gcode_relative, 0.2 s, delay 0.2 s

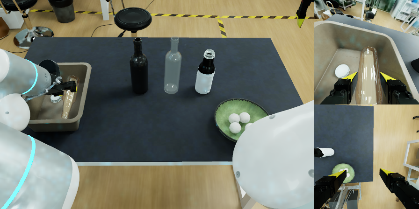R 774 -492 332, 0 0 -100, -1 -100 0, 81. L 740 337 62, 57 -18 -80, 4 -97 25, 51. Camera 44 17 789, 66 -2 -75, -1 -100 1

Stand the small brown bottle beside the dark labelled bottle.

T1 G91 G1 X0.0 Y0.0 Z0.0 A0.0 B0.0 C0.0 S81.9
T2 G91 G1 X0.6 Y2.0 Z8.1 A0.1 B-0.2 C0.0 S10.6
